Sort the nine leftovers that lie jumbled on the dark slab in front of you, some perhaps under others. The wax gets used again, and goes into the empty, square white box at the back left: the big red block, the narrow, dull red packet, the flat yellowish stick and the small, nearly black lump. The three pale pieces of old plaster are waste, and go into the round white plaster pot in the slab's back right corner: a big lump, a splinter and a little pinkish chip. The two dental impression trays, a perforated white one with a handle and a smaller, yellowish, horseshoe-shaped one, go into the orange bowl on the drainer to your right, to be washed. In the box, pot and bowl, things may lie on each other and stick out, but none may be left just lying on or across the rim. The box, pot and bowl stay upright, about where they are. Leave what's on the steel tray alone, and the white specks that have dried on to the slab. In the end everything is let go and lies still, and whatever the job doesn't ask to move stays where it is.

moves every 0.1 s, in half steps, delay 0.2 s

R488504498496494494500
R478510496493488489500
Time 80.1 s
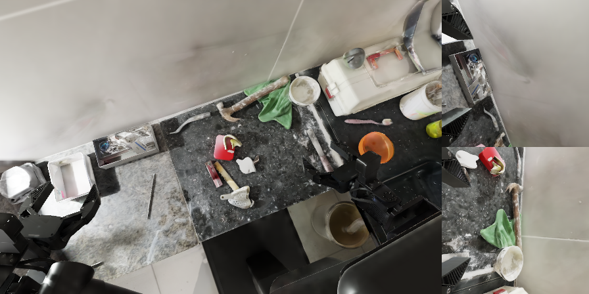C577 R580688294458559569586502550103e644616179 L418654262504557582600500496103e487649180

R463508497493480485495e543526562
R455512495490476480500e546538580
R448508496489472477494
R445508499488474479495
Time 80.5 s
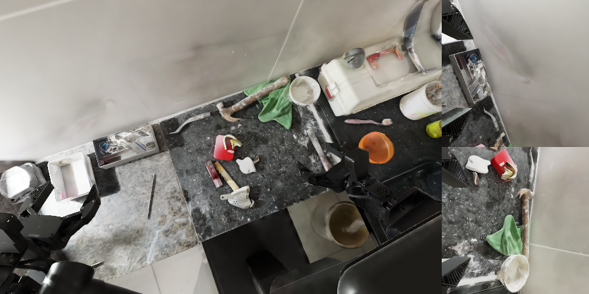C577 R576692292458568561581498558102e647619187 L418654262504557582600500496103e487649180

R444504503492474480494
R444504503492474480500
R444506501490474480495
R444506503490474481500
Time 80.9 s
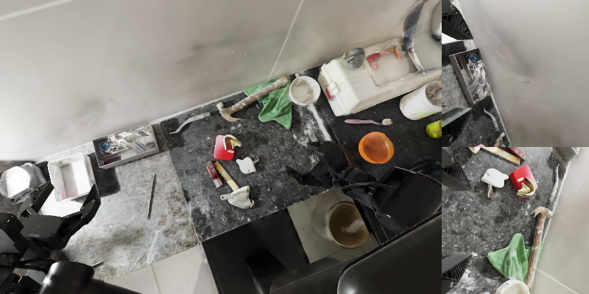C577 R566696289461580545568492573095e648631205 L418654262504557582600500496103e487649180

R444508503490474481495
R447510504493472485500
R467500509496484488500
R477504511495488479495e484476675
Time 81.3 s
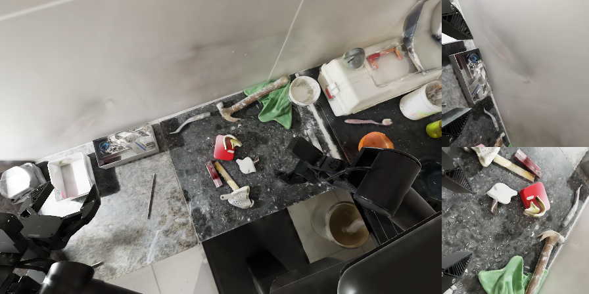C577 R556699286466589530552491585090e641641228 L418654262504557582600500496103e487649180

R471508511489482471500e456464705
R458508510486474467494e424456717
R454508515484468462500e397444716
R453508524485466459494e380436699
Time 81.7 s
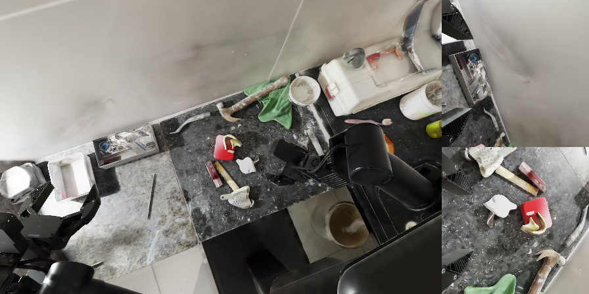C577 R549703283469593522542493591085e637640249 L418654262504557582600500496103e487649180

R457506531490470462500e375432663
R468502535497478473500e408444607
R476502525501486485500
R479506505495488490500
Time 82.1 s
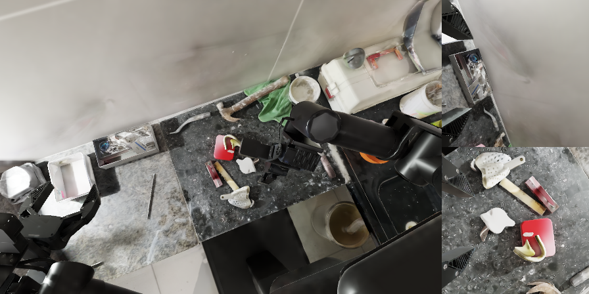C577 R541705282487599506523497597080e620632277 L418654262504557582600500496103e487649180

R478506496495488492500e454470534
R485504507499490491500
R487502506500492494500
R487502502498494493500
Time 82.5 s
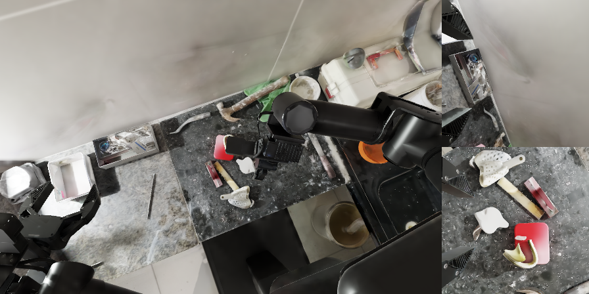C577 R537707283494600502514499599079e609626285 L418654262504557582600500496103e487649180

R488504498496494492500e467468526
R485504499496492494500e466462528
R493500508501494496500
R497498508
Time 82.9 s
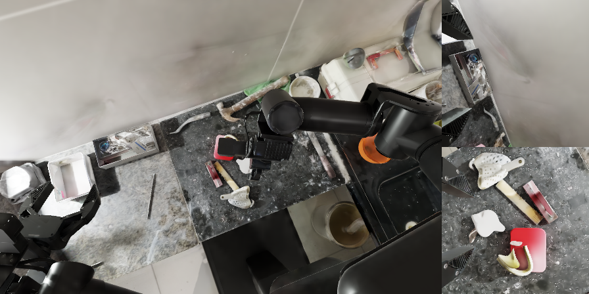C577 R535708282499600499510501600079e602622288 L418654262504557582600500496103e487649180

hold
hold
hold
R491524501500498500493
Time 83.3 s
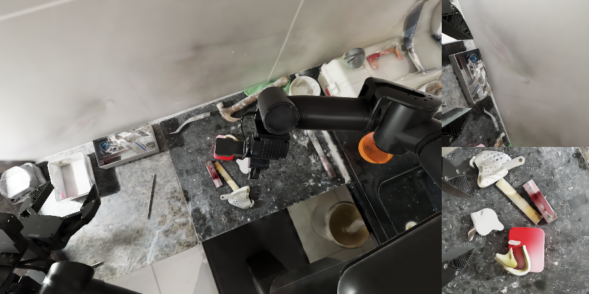C577 R534708283500600500508500600079e600620290 L418654262504557582600500496103e487649180

R483548500500496500493
R488554493500498500494
R498556493e487490506
R505552493e488484510
R509544505
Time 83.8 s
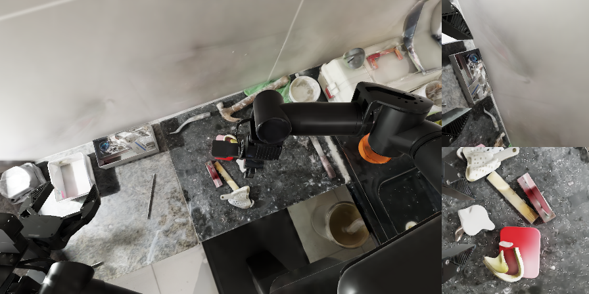C577 R531717283499600500507500600073e597621289 L418654262504557582600500496103e487649180

R502528505
R503514499
R501504498500500500460
R501502498498500499460e496492505
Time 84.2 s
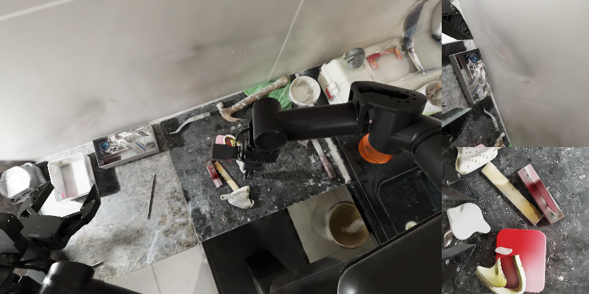C577 R532724283500600500507500600072e596619290 L418654262504557582600500496103e487649180

R499502497498500499460e496492505
R500502500500498500460
R500500500500498500460
R501500498500500500460
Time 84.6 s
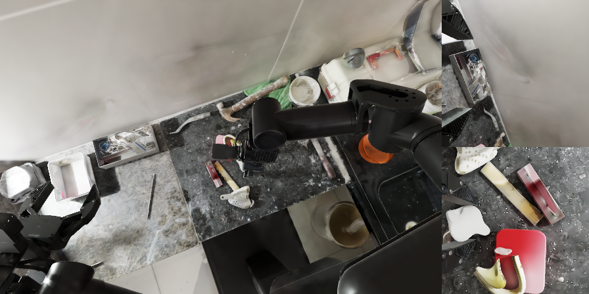C577 R532724283500600500507500600056e595618290 L418654262504557582600500496103e487649180

R501478498
R501454498
R498430506
R497418509
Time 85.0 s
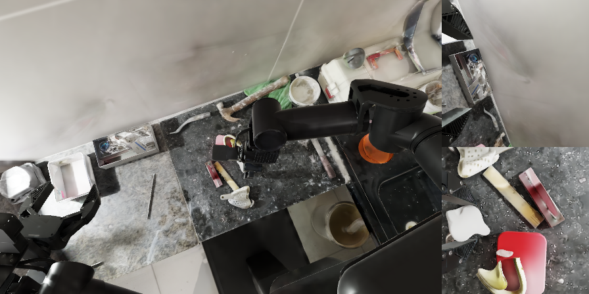C577 R533722282501600499506501600056e596618291 L418654262504557582600500496103e487649180

R495448509e503466522
R495482509e498474516
R504496508
hold
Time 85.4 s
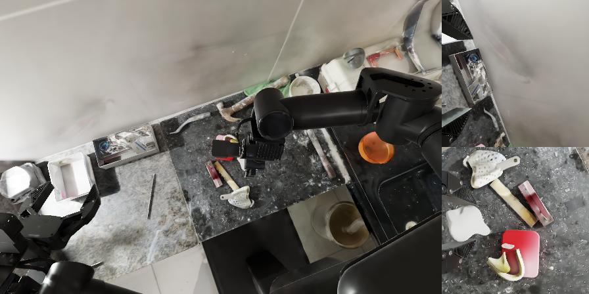C577 R532710283500600499507501600056e597614294 L418654262504557582600500496103e487649180

hold
hold
hold
hold
hold
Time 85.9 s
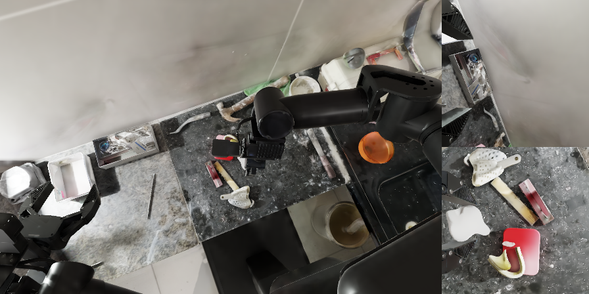C577 R532710283500600500506500600056e598612294 L418654262504557582600500496103e487649180

hold
R508502513500508500490e509496503
R528504553499526502490e538484514
R560504611503552503490e575468523
R592496665506574506490e606452523
R621482703512588509490e626440516
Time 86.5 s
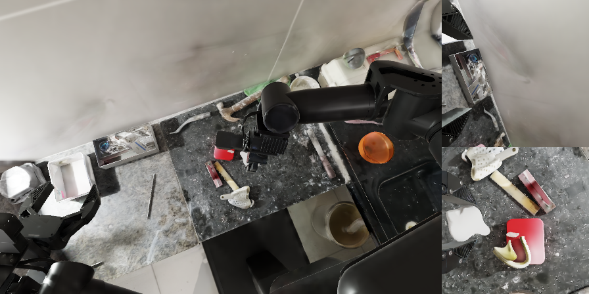C577 R535710289498600499520502598056e603610296 L418654262504557582600500496103e487649180

R645464722517598511490e633434503
R666450723523598513490e630434487
R675442699523588513490e615440475
R654446651520570509490e588454474
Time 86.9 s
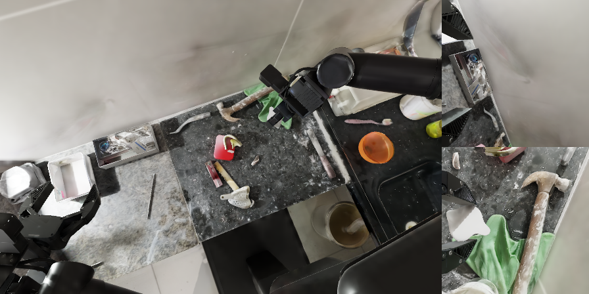C577 R559705329492599510575499566056e627599298 L418654262504557582600500496103e487649180

R602462590512542507490e552472480
R541484534506516502490e520490492
R508496507
hold
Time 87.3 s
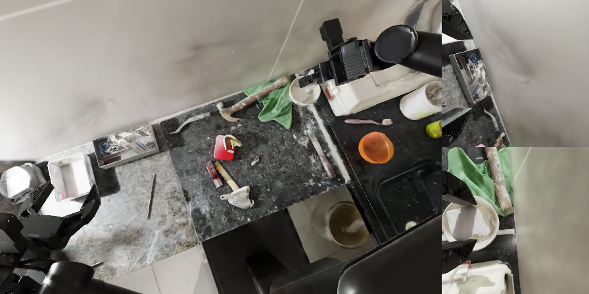C577 R585696356493597525596499528056e643591294 L418654262504557582600500496103e487649180

hold
hold
R499524497
R499544497
R502560490
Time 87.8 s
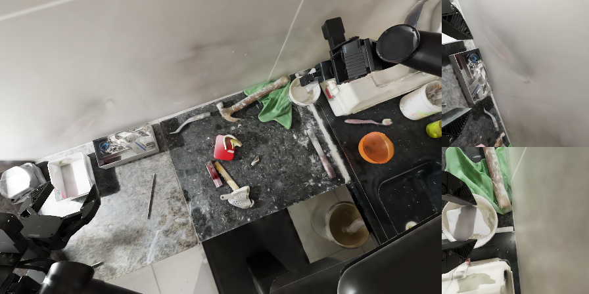C577 R585697357493596526596499527056e643591294 L418654262504557582600500496103e487649180

R501560492
R501556492
R501552492
R502532494498500499514
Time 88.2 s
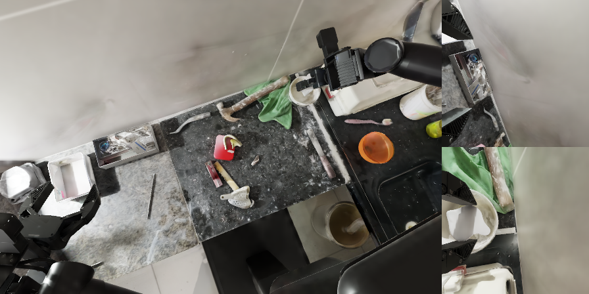C577 R585707356493596526596499527056e640595294 L418654262504557582600500496103e487649180

R501514496498498499508
R498502499500498500506
hold
hold
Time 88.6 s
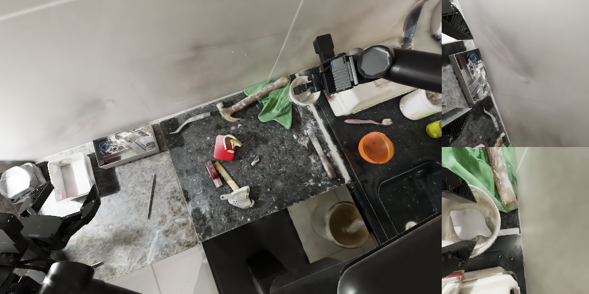C577 R586712356493597525596499528063e638597294 L418654262504557582600500496103e487649180

hold
hold
R501472498
R501442498
R507416488501502503466
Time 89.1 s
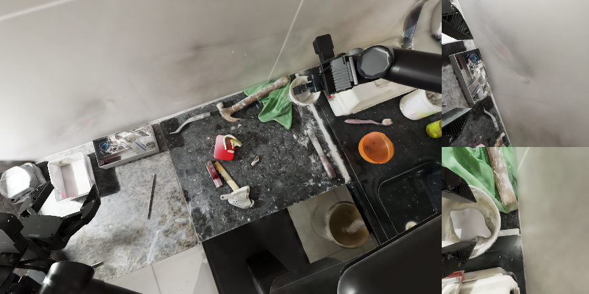C577 R586711355494597525596499528064e639597294 L418654262504557582600500496103e487649180

R511406470501502503466
R510442478500500500474
R499480497502498501491
hold
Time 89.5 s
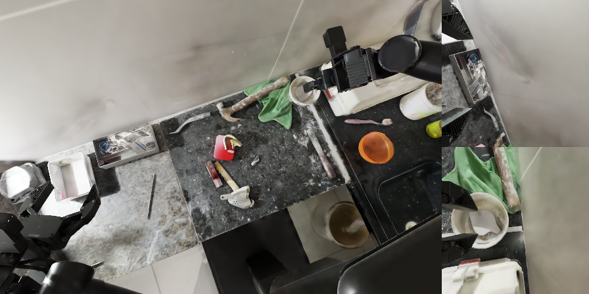C577 R588697351494597525596499527035e647591291 L418654262504557582600500496103e487649180

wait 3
R496500501e500500500
R484500498501502504500e495502502
R463502495502504507500e490506505
R443506488502506507500e482512508
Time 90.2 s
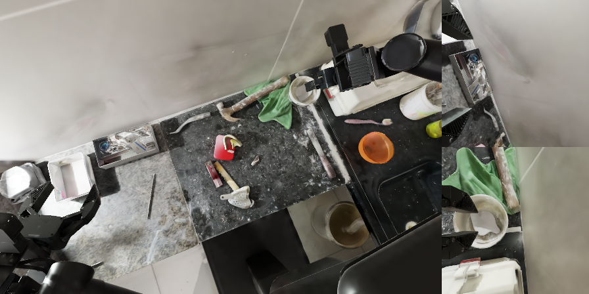C577 R587696351493596526596499528030e647590291 L418654262504557582600500496103e487649180

R426510482501508509500e477516511
R416512474500510511500e473520511
R412514466500512513500e471522511
R409514457497514514500e469522510
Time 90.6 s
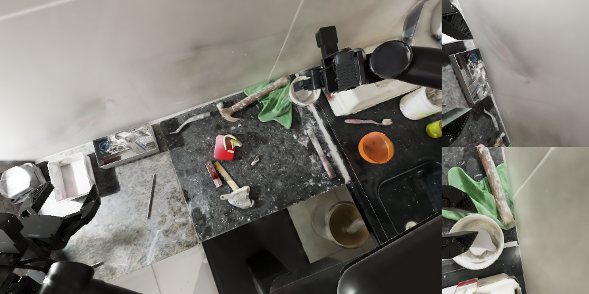C577 R574696350489595529598505521030e644592293 L418654262504557582600500496103e487649180

R413516447494516511500e464526511
R414516437492518510500e462528510
R419518429490520509500e461530507
R429520419487522506500e459530507
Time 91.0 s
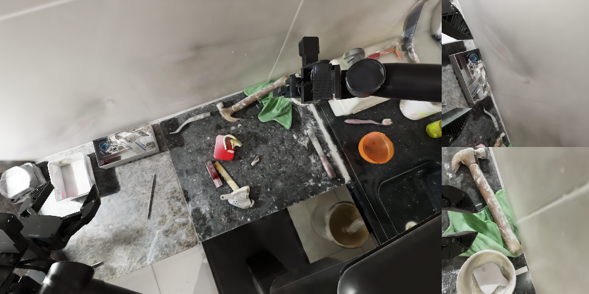C577 R557698342484594529599514509030e638597295 L418654262504557582600500496103e487649180

R439522410485524505500e458530504
R450522403484524503500e459530502
R463524397482524498500e460530500
R471522396480522497500e460530498
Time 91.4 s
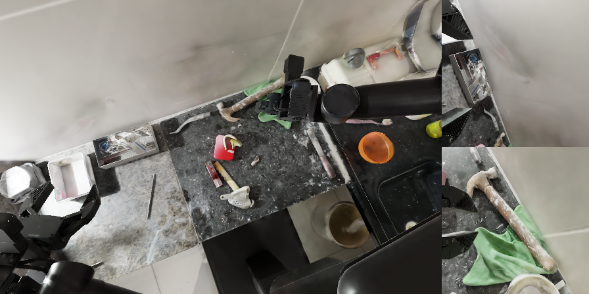C577 R543701327484596524598519489030e630602296 L418654262504557582600500496103e487649180

R480520395481520495500e463528497
R492518399481520493500e465526496
R495514402482516491500e468524495
R502512411482514491500e470520494
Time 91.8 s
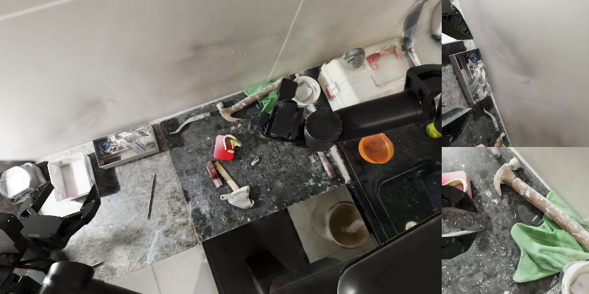C577 R539705308491599514594513469030e622608296 L418654262504557582600500496103e487649180

R503510420484512492500e474518495
R508506437488510491500e479514494
R505504451491506495500e484512496
R503504469495504496500e491508497
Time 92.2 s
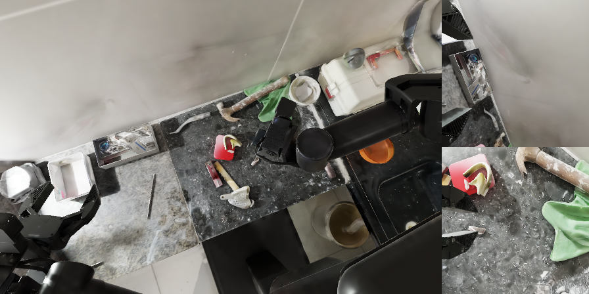C577 R539707292498600503591503458030e617612295 L418654262504557582600500496103e487649180

R502502484e494504498
R501502492
R501502496
hold
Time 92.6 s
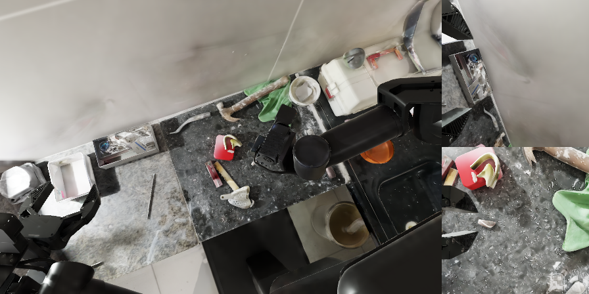C577 R540707287500600501589500455030e615613294 L418654262504557582600500496103e487649180

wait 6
R503506503500508500500
R506510506500518500500
R506522506499522502500
R504532506499522502500
R503544503500512500500
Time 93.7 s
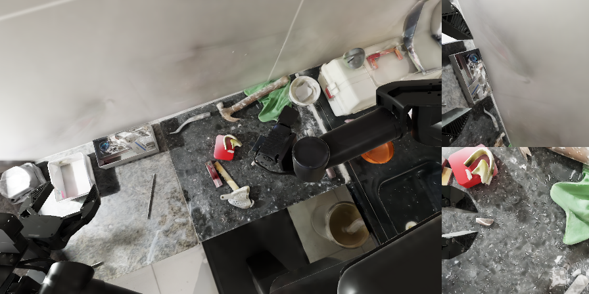C577 R541709287500600500586500448030e615615293 L418654262504557582600500496103e487649180

R500550500
R501548498
R503544499
R500528500
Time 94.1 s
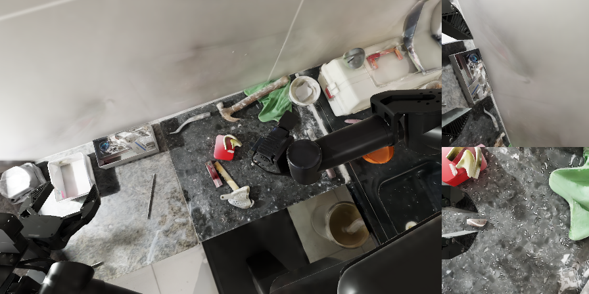C577 R541718288500600501582501442030e614619290 L418654262504557582600500496103e487649180

R500516500
R498506499
R500504500
R500502500500500500470
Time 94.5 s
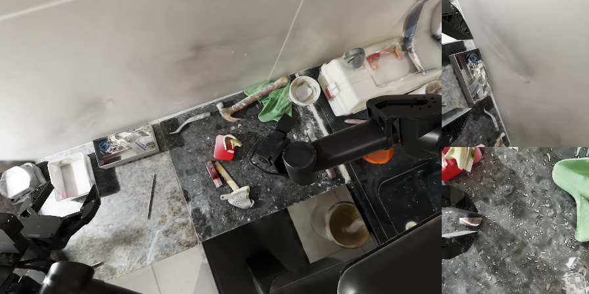C577 R541723288500600500582500442030e613622288 L418654262504557582600500496103e487649180

R500500500500500500470
R497500501500500500480
R501498503500500500486
R501498504500500500486
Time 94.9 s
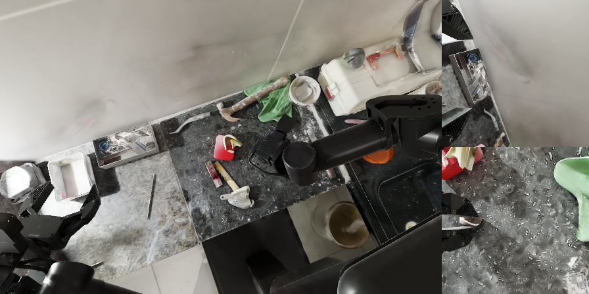C577 R541723287500600500582500442015e613622288 L418654262504557582600500496103e487649180

R501498504500500500486
R501474504
R501450504
R497428509
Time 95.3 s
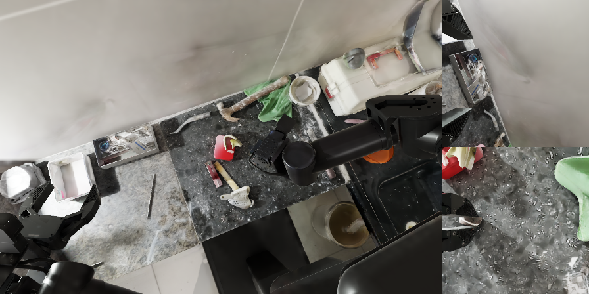C577 R542722287501600499582499442015e613621289 L418654262504557582600500496103e487649180

R496418511
R494448511
R496480511
R502496507
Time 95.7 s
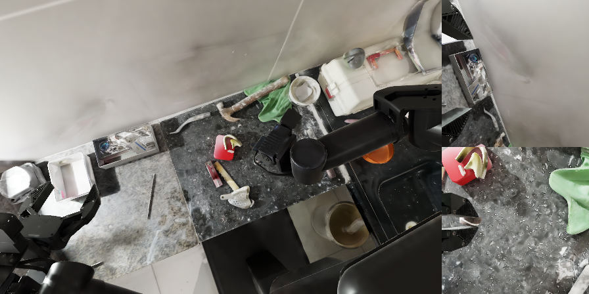C577 R542710286501600499582499442015e615617292 L418654262504557582600500496103e487649180

R500498506
R500498506
R500498506
R500498506
R501498504
hold
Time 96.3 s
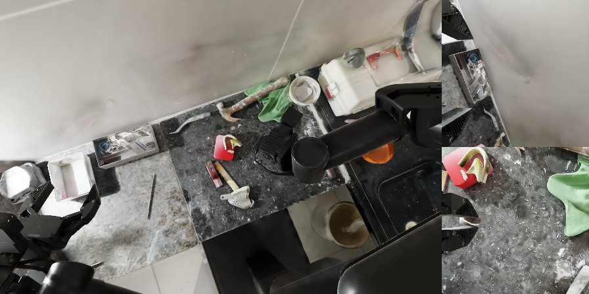C577 R541708287500600499582499442015e615616292 L418654262504557582600500496103e487649180

hold
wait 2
R504500512502500501490e506496502
R520500543508496501490e521482507
R545500586513492498490e540464514
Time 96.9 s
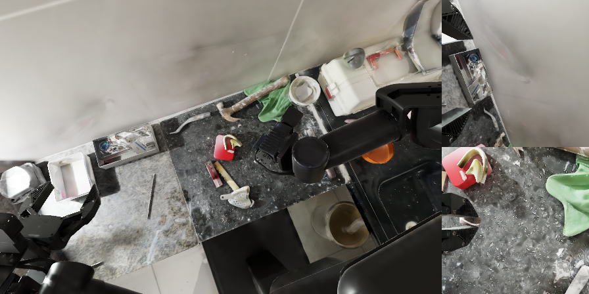C577 R542708288500600500582500442015e616615293 L418654262504557582600500496103e487649180

R571496623518492496490e557446518
R590488645520492497490e571432515
R606476649520492499490e582424508
R619466647517494500490e588420498
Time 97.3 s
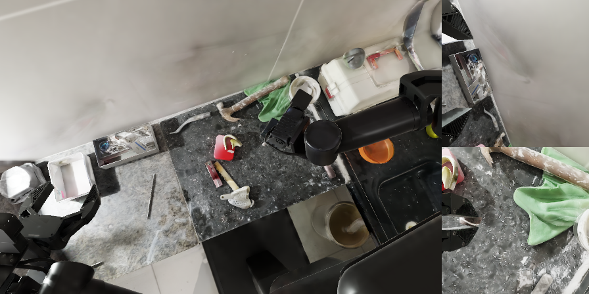C577 R551708307500599510585505448015e625607295 L418654262504557582600500496103e487649180

R623458631515496501490e586422486
R620454611512498502490e581432476
R607456585509500505490e573442469
R592460563506502506490e561454467
